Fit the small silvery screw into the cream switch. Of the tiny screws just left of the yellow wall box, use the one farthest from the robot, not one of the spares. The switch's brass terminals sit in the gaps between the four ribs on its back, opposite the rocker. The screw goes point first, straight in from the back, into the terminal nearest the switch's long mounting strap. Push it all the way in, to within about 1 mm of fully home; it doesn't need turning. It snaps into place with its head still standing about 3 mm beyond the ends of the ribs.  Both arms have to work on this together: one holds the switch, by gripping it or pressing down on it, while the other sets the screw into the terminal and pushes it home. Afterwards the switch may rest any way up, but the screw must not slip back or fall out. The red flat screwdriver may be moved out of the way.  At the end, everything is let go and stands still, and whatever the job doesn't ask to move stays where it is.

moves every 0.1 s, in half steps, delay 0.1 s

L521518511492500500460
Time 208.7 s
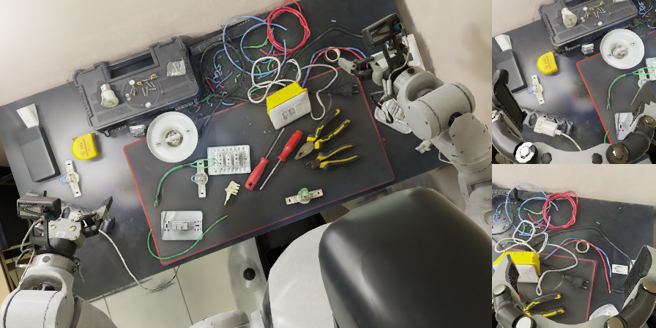C588 R563715329459558571586499550121e643727251 L414710244502556583600501497121e455719144

L543536524484500501460
L558544529482502501460e486470473
L535526518490502501460e482460463
L537532510486502501460
L549540513482500501460
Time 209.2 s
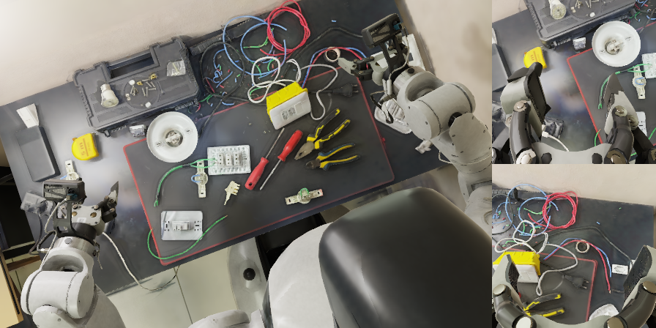C588 R563715329459558571586499550121e643727251 L423718249501565576600500498048e452714140

L565544518480504501475e469456486
L541526510488504501488e471452480
L540528502484504501500
L552536505480500501500
L567540508478502501500
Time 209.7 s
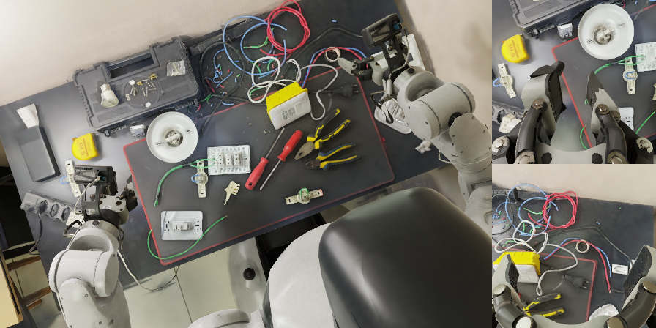C588 R563715329459558571586499550121e643727251 L435726252501576565600500498023e446705139

L540522506488502501500e468458502
L540520502488504501500e464450504
L554534497480502501500
L570540498478504501500
L542522500488502501500
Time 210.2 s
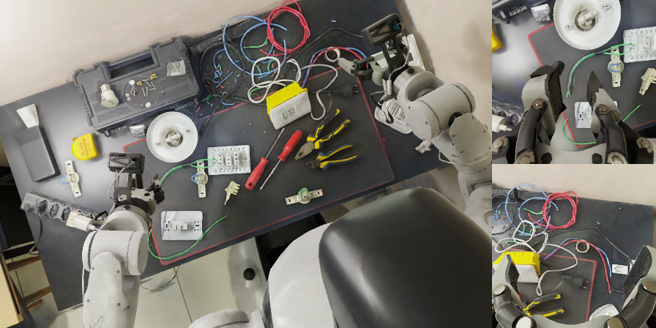C588 R563715329459558571586499550121e643727251 L448734253501585553600500498023e436693144

L542520496486502501500e464444530
L554526493480500501500e447406553
L565532488476506503500
L536520492486504503500
L533520488484500505500e490530545
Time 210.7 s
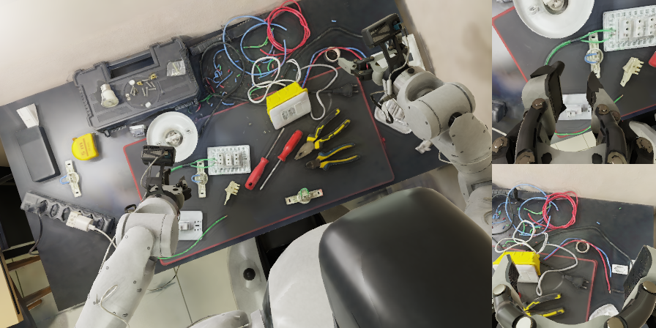C588 R563715329459558571586499550121e643727251 L460740251502592540600500497023e427682156

L553528487478500501500
L574526494478504497500
L572526494478502497500e503556584
L565530488476500499500e487496591
L551528489478502501500
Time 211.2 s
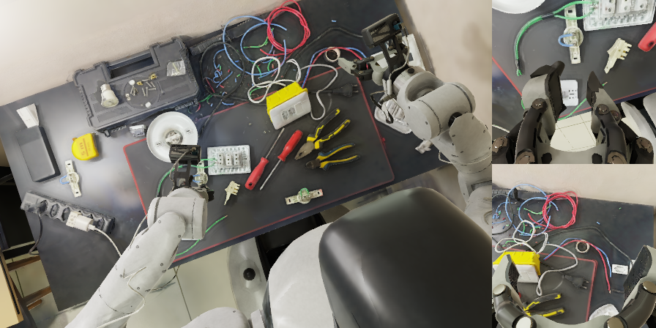C588 R563715329459558571586499550121e643727251 L475749246501598518600499499023e427693172

L543530486476504503500
L543534484472502502500
L531526488478502501500
L520526495492502502500
L516530495
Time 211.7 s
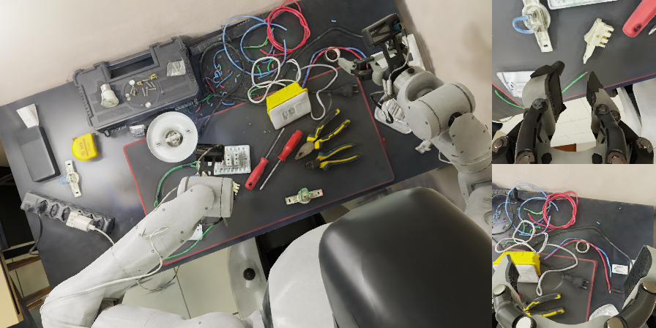C588 R563715329459558571586499550121e643727251 L484756243501600501600499497023e425688189

L516530491e501492514
L514524491e499486514
L506516496
L506514498
L506514498
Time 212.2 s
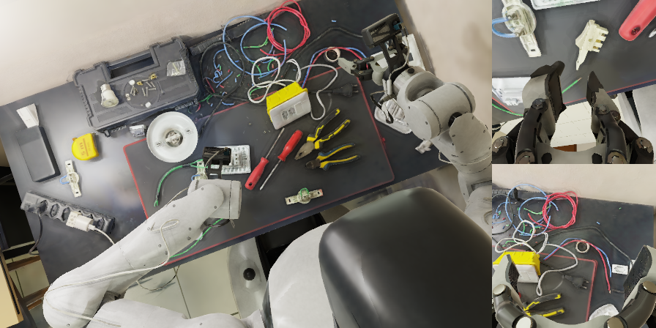C588 R563715329459558571586499550121e643727251 L487762242500600501600500497023e426687193

L506512496e499488510
L504512496e499484512
L500510500
L504510500
L504506500
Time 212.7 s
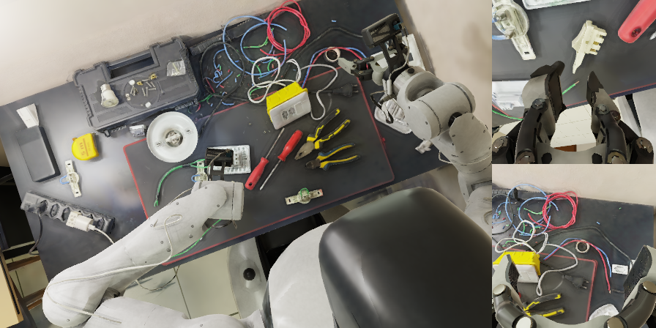C588 R563715329459558571586499550121e643727251 L488764241500600500600500497023e426687194

hold
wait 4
L500514496500498500500
L500526492
L501534488
L501532490498498498500
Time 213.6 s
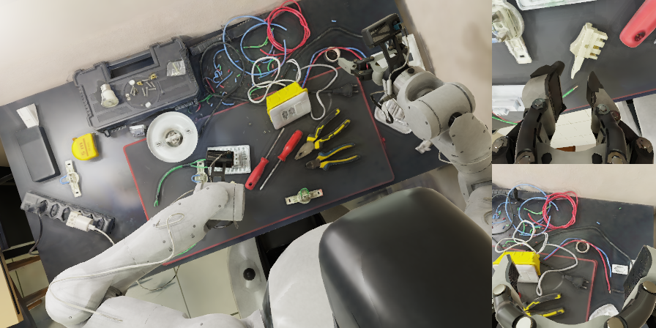C588 R563715329459558571586499550121e643727251 L489769240500600501600500498023e427689194

L502520492
L500516496
L500516498
L502518498
L502514498
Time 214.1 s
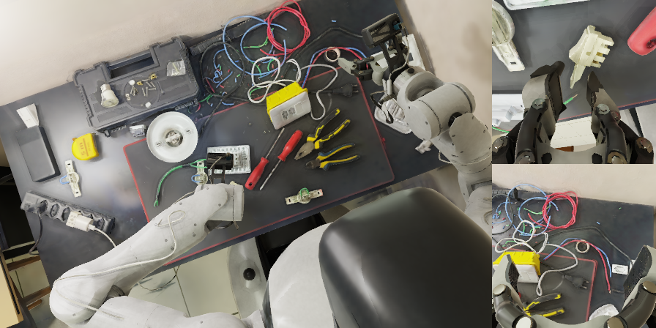C588 R563715329459558571586499550121e643727251 L489774239501600500600499499023e427691193

L500510498
L500508498
L500510500
L500512500
L500510498
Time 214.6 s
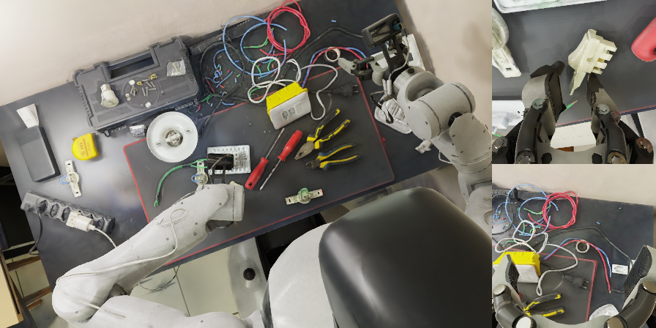C588 R563715329459558571586499550121e643727251 L489777239501600500600499499023e428692193

L502504498500500500477
L502500500500500500477
L500500500500500500487
L500500500500500500487
L500500500500500500487
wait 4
L498470504502498496490
L494440508504496492490
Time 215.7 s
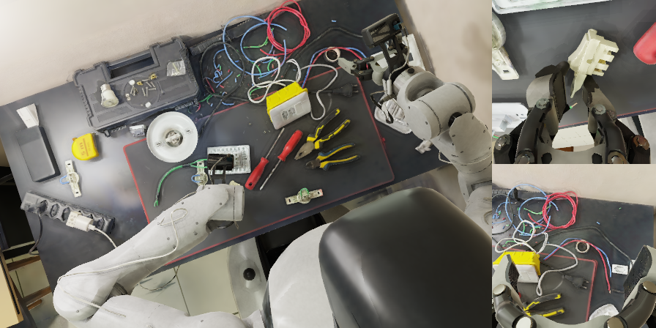C588 R563715329459558571586499550121e643727251 L489776239501600500600499499014e427692192

Re527476509 L493440512506496492490
Re533468512 L491448517509492483490
R504500502 L489448519511486473490
L481448523512482469490
Re527472511 L479450523510482469490
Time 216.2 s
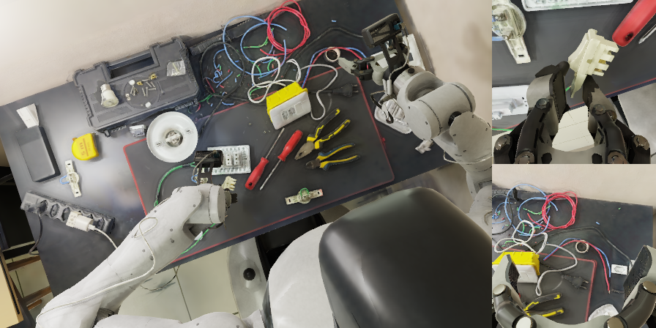C588 R564715329460558571586498550121e647724253 L487761243521597508597478507014e424684180

Re533464512 L473452525508482469490
R504500502 L470454532508482469490
R477514489496494498460 L470464530507484474490
R451528477492486496460 L473470525505486478490
R445530475492484496460e500480528 L477476521503490480490
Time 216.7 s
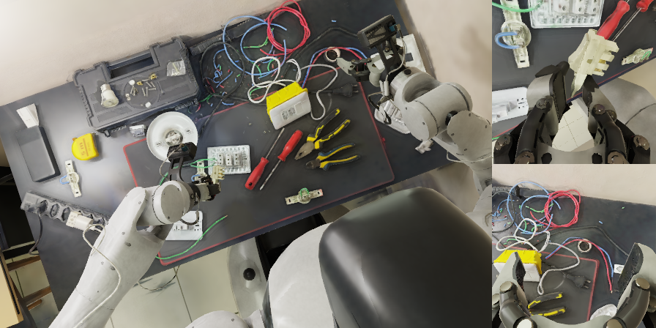C588 R559718327457560567584498555089e648721255 L482751249545588518586452517014e423677168

R447528475492484496460e500476530 L477478523503490480490
R451532475494484492460 L475478525503488478490
R453532475494486494460 L475480523503490480490
R448532471492484496466 L475480523501490478490
R446534467490482495480e486486529 L477480523501490476490
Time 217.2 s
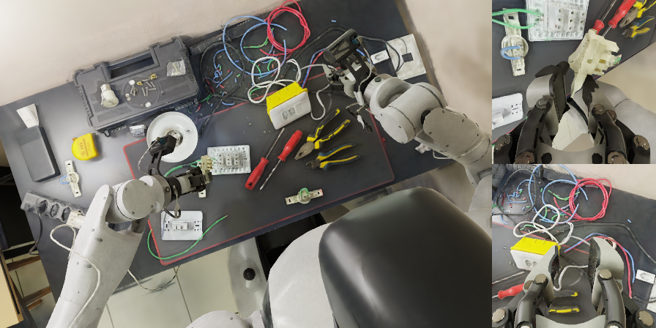C588 R545725320451566557574498567019e643720261 L477745255560576524573435522014e423676166

R450532471492484494493e490480531 L477482523501490480490
R457532474494486492500 L479484521501492478490
R452538469492484492500 L479484523501492476490
R454536468492484494500 L479488521501492478490
R456536468492484492500e481486527 L481486521501494478490
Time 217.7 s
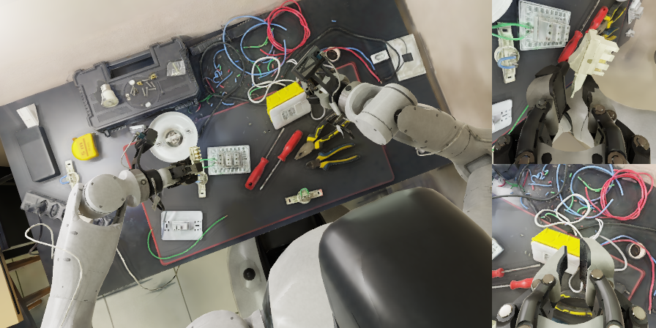C588 R533733313447572545564498577012e636720266 L472741260571564529558423526014e423677167

R454538464491482490500e480480531 L479486521499492474490e503528512
R458534470492484492500 L479488521499492476490e503528510
R460536470492482492500 L481492519501494476490
R458542464491480490500 L481490519501494474490
R464536470491486490500e477482525 L483494515499494478490
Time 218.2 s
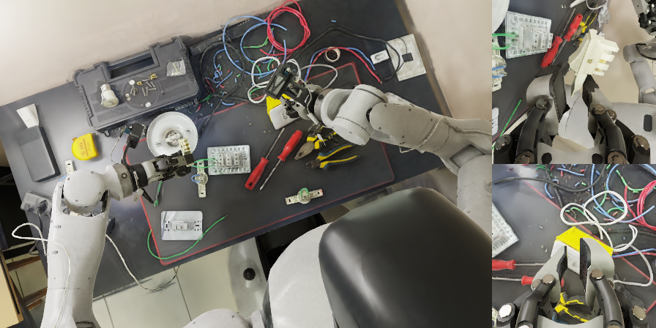C588 R521741304446578532548498588012e628719271 L467737265582546534538412529014e424683170

R466536470491486490500e478476529 L485496513499494478490
R471534478495484490500 L487494513499496476490
R475532477496486492500 L487496511499496480490
R487522485496494494500 L492498508499498488490
R491522488494494494500e495478518 L494498504499498488490
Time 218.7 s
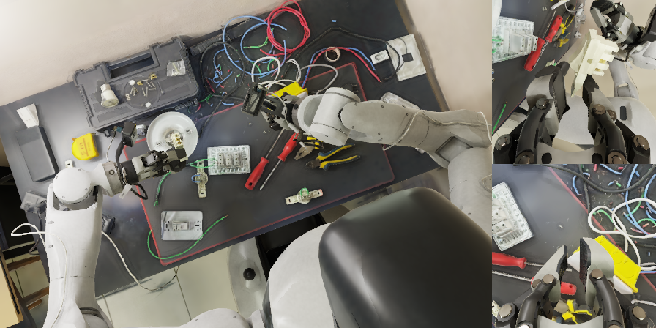C588 R511748296449584520533498594012e620717276 L464737268588530536519407532014e425688174

R491522490496494494500e497474522 L494496504499498486490
R496520496498496494500 L494498502499498488490
R496516494496496496500 L496498504502500492490
R498516496 L496498504500500492490
R500516498496500498500e503478514 L498498504500498494490
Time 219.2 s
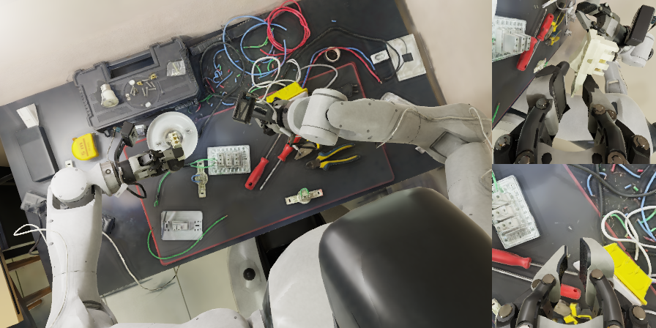C588 R508751293451586515526498596012e616715278 L462736268590522537510406532014e425691176

R502516498496500496500e505474518 L498498502500498494490
R506514506498502496500 L498498502500500494490
R504512504498502498500 L496498502500500494490
R502512500498500498500 L498496502
R506510502
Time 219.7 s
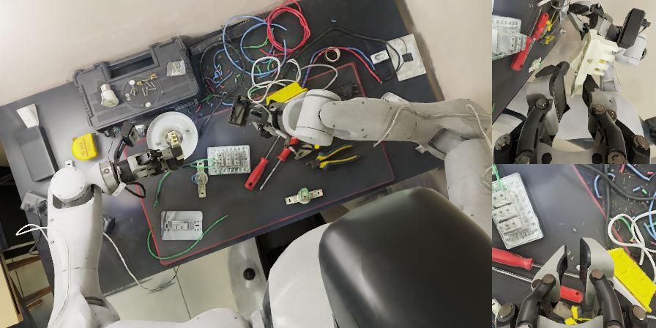C588 R506753291452587513523498597012e615712280 L462736268591518537506406533014e426692177

R508508506496504498500e509484510
R510508505496506500500e511484509
R511508511498506500500
R513510509498506498500
R508506506
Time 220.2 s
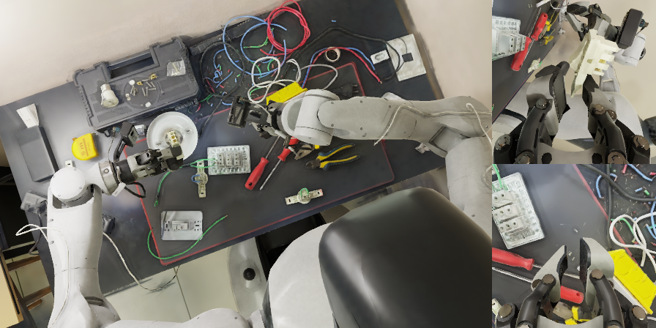C588 R506754291452587512523499597012e615711281 L462736269591518538505406533014e426692177

R504502504
hold
hold
hold
hold
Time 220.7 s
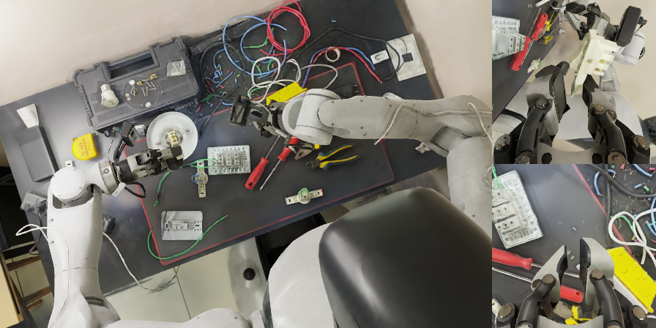C588 R507754291453587513524499597012e615710282 L462736269591518537505406533014e426692177

R500500500497488490500
R500502498495478480500
R494498502497476476500
R492498500499474476500e448448529
R490498499501474476500e446440529
R490498505503474476500
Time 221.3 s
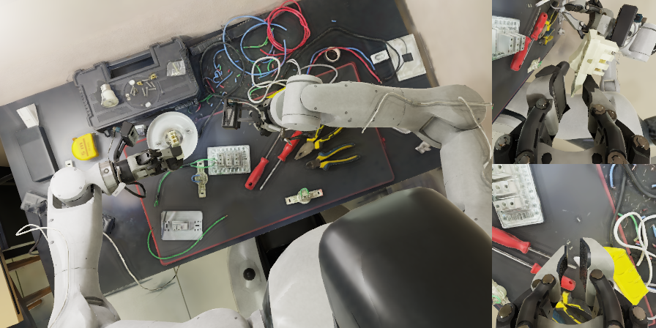C588 R507755291468595501505500600012e606703286 L462736269591518537505406533014e426692177

R488500501503474476500
R488504499503474476500e434450508
R488506497505472476500e434444506
R488506505509472475500
R488512501507474476500
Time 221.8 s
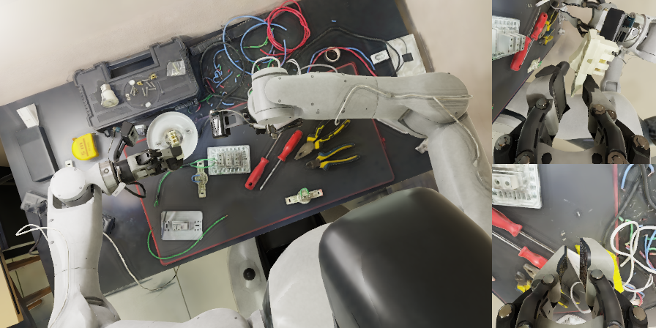C588 R506757291490600498480500598012e591691288 L462736269591518537505406533014e426692177

R488516497507474476500
R488520497509474475500e427460480
R488520497511474475500e427460476
R490524505515472475500
R490530499513472477500
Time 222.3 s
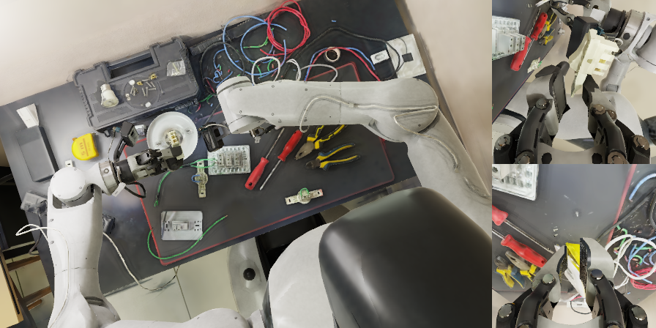C588 R504762291512599506458500591012e575685284 L462736269591518537505406533014e426692177

R492534494507482486500
R496532494504492494500e471490482
R498528496e479484489
R500518504504496496500
R498514502
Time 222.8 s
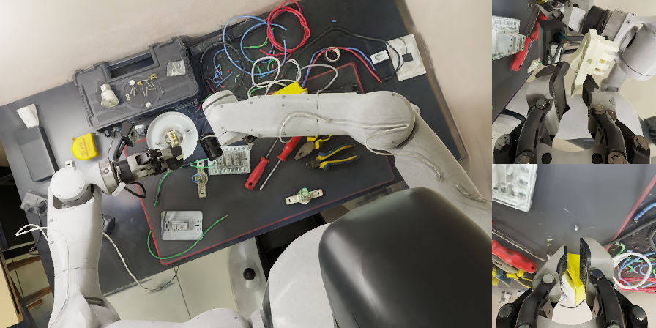C588 R503770291520597512448500586012e565683278 L462736269591518537505406533014e426692177

R496514496
R498516494502498498500e483484491
R498516494e481480489
R500510504504496498500
R498506502
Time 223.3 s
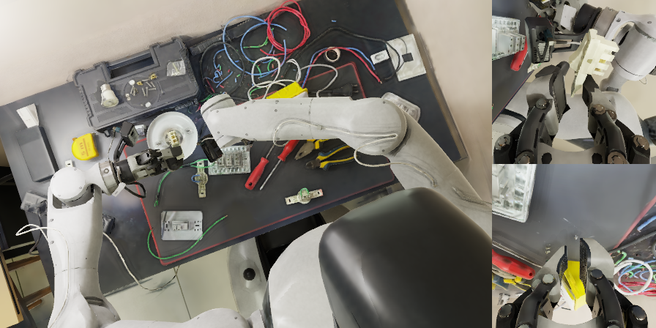C588 R503773291521597513447500585012e563682276 L462736269591518537505406533014e426692177

R498504498
R498502496
R500502496
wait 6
R500506502
R502512502
R504514504
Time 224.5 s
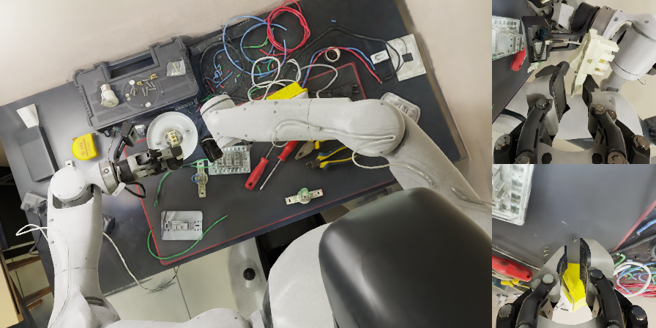C588 R503775291521597513447500584012e562682276 L462736269591518537505406533014e426692177

R504512504
R502510502e492492494
R502510502e492492494
R500502508
R500498506
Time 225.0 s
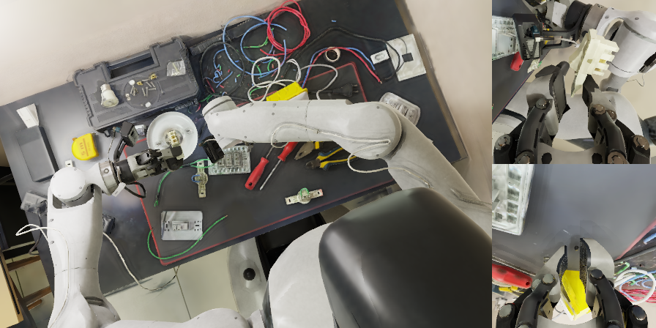C588 R504778291521597513447500585012e561682275 L462736269591518537505406533014e426692177

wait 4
R500500504
R500502504
R500504504
R500506500
R500508498
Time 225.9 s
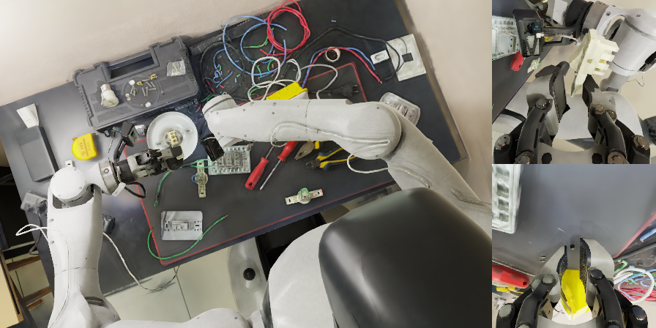C588 R504778292521597514447500585012e561682275 L462736269591518537505406533014e426692177

R500508498
R500504498
hold
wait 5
R500502498500498500495
R500502498500498500495
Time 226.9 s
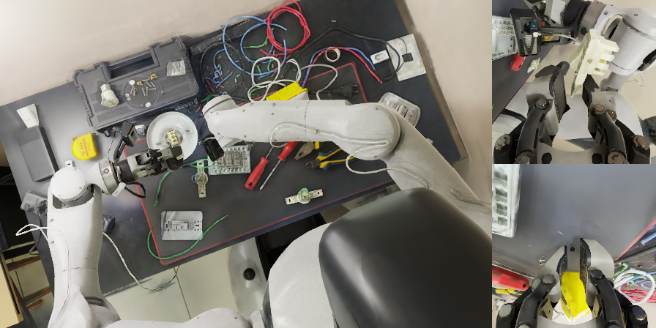C588 R504779292521597514447500584010e561683275 L462736269591518537505406533014e426692177

R500502500500500500495
R500500500500500500495
hold
hold
hold
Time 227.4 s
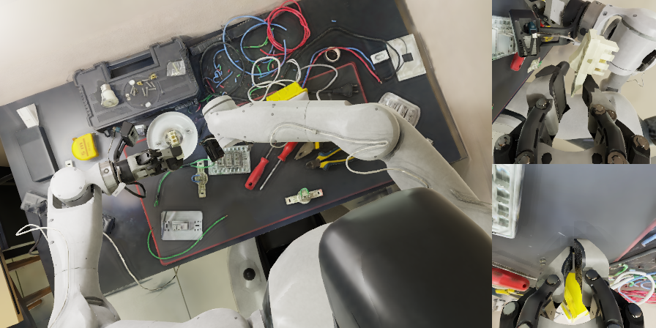C588 R504779292521597514446500584001e561682275 L462736269591518537505406533014e426692177

hold
R500500500500500500507
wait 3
R500470500498500504500
R500440500496502506500
R498440508498502506500
R498452508493502516500
R498456500483504527500
R500450506482506531500
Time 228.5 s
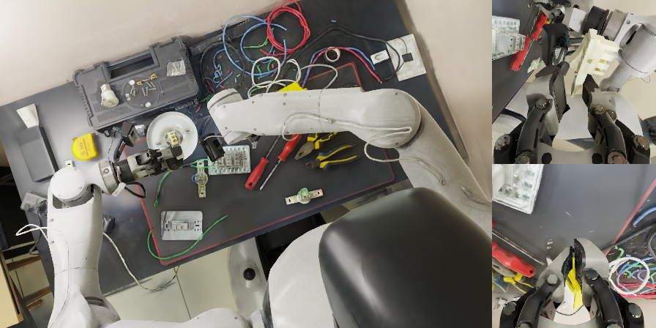C588 R503767290509599505447500585001e570675282 L462736269591518537505406533014e426692177

R500452508482506533500
R500454506484506533500
R500456506484508531500
R498460504484506531500
R498462504484506531500
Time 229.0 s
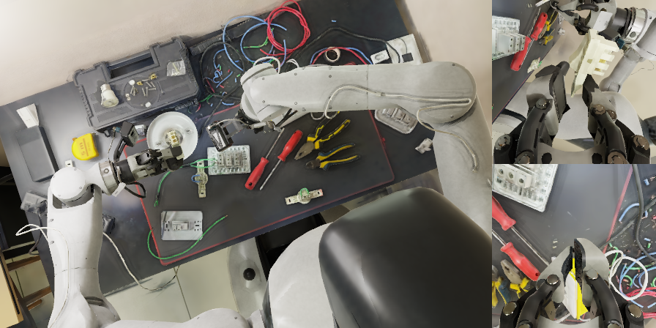C588 R501756290479597490451499587001e589671290 L462736269591518537505406533014e426692177

R500464504482506531500
R500466502482506533500
R500470502484506531500 Le496490506
R500472500484506531500 Le496488506
R496474500484506533500
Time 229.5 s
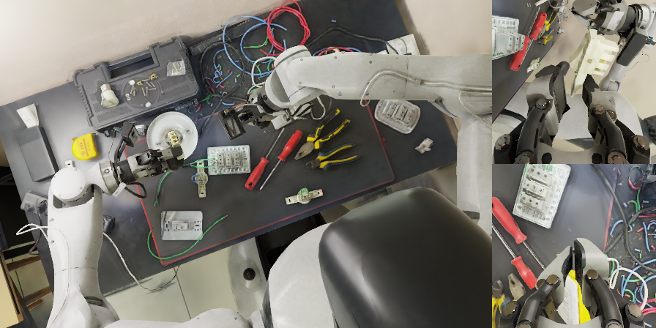C588 R500748289454586478454499589001e604673292 L462736268591517537505406533014e426692177

R498478500484506531500
R498480500484504531500
R496482500484504533500e548548491
R496486500484506531500e543552488 L521508509500500504490
R494488496484506531500 L541516518498500508490
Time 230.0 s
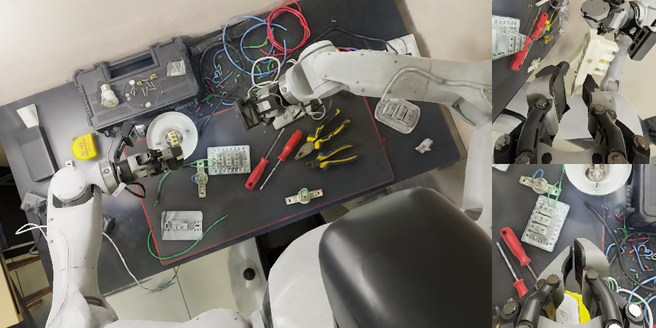C588 R498742288431565469458498591001e616682291 L462736269591518538506406533014e426691178

R494488496484506533500 L553520517497502510490
R494490496484506533500 L555520517497502510490
R494496498486506531500 L555520517497502510490
R492498498486506531500 L555520517495502510490
R496502500491504517500 L533510510496502506490
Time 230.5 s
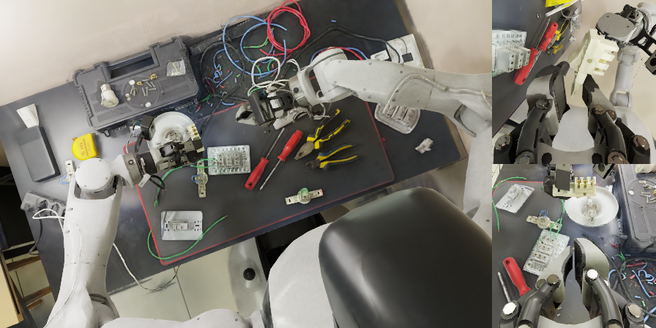C588 R495738287413536465462498593001e622692288 L475742274588529537515408536014e426692179

R496504500493502514500 L529506508498502504490
R492496502493502520500 L531512510498500506490
R492504498491504519500 L537512510498502506490
R494504498495502510500 L522508505
L518504505500502502490
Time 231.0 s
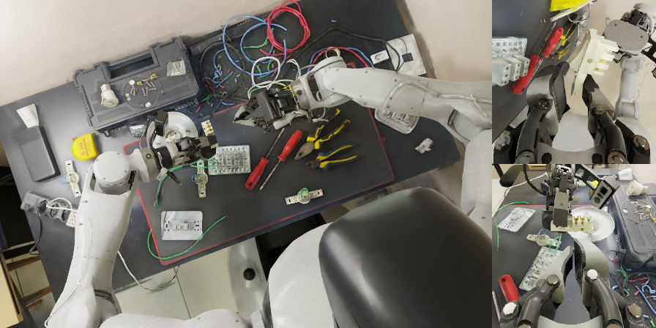C588 R493738286408519465465498593001e622699286 L482745277587534536520410538013e426693181

L516508505498500504490
L518506505
L516504503500502502490
L514504503498502502490
L512504503
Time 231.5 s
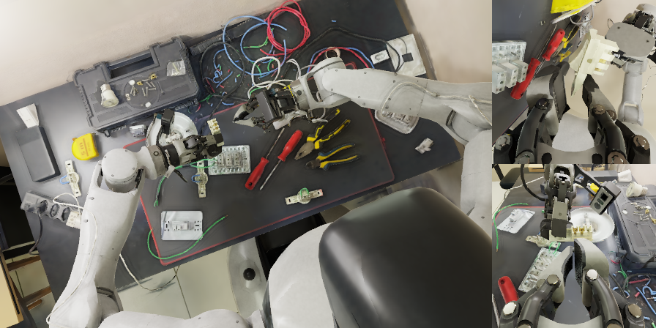C588 R493738287408519466465498594001e622700286 L485746278586537536522410539013e427694183

L512504503500500502490
L512506503
L510504501500502502490
L506502500
hold
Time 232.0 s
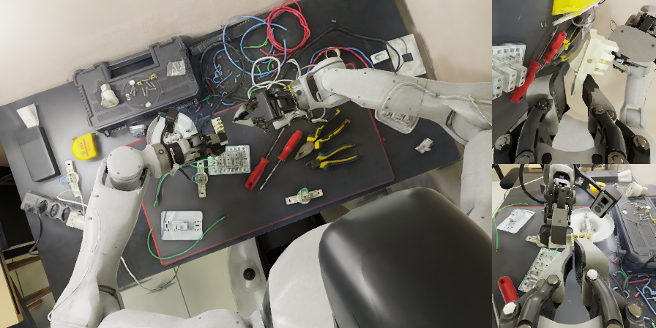C588 R493738287408519466465498594001e622700286 L488747279585538535524411539013e427694184

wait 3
R490500497
R482500493
R477500491
R482502493
R488502497
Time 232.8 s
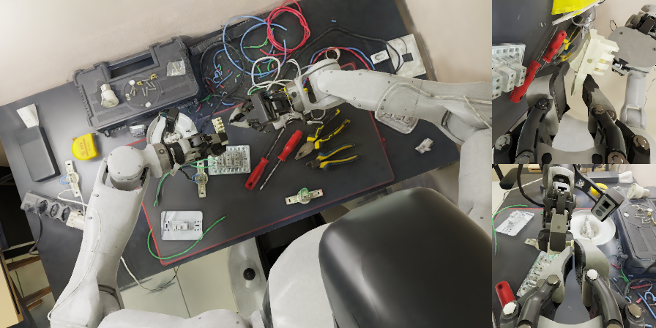C588 R489738285408519465464498593001e619700286 L488747279585538535524411539013e427694184

R490500499
R490498497
R488496497
R490498497
R492502498
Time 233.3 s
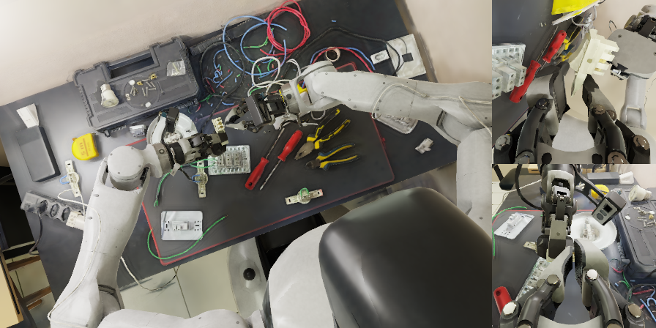C588 R487738284408519465464498593001e617701286 L488747279585538535524411539013e427694184

R496502500
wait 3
R498504500
R498506500
R500504500
hold
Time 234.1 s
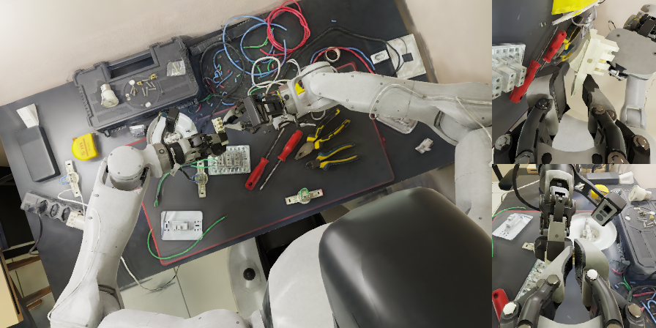C588 R486738284408519466465498594001e616701286 L488747279585538535524411539013e427694184

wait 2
R500504500
R500508500
R500508500
R498504500
hold
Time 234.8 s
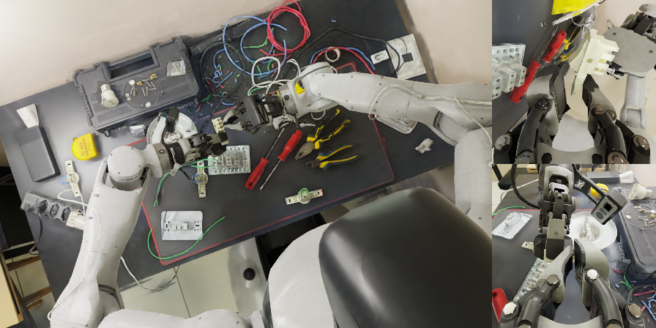C588 R486739284408519466465498594001e616702286 L488747279585538535524411539013e427694184

hold
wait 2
R500500500500500500514
R500500500500500500507
hold
hold
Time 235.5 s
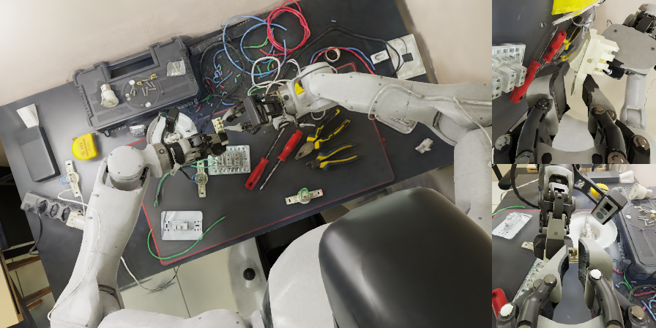C588 R486740284408519466465498594007e616702286 L488747279585538535524411539013e427694184

hold
hold
hold
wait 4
R502502500503502488510
R506502502509502475510
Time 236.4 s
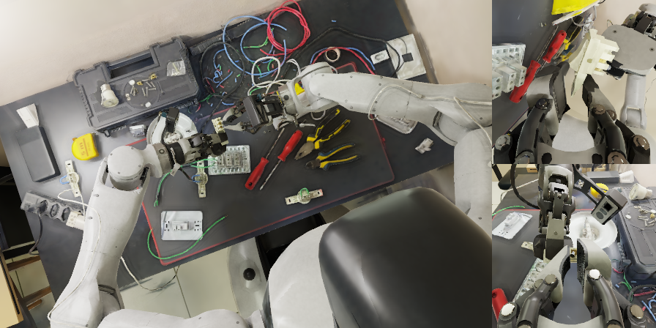C588 R486740284408520466465499594008e616701286 L488747279585538535524411539013e427694184

R508500504513500473507
R506500506511500475500
R502498504505500486500
R500496502
hold
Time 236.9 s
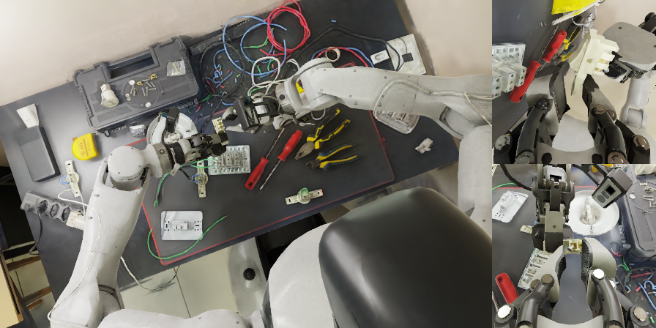C588 R487741285414539468465499594016e616695288 L488747279586538535524411539013e427694184

hold
hold
hold
hold
hold
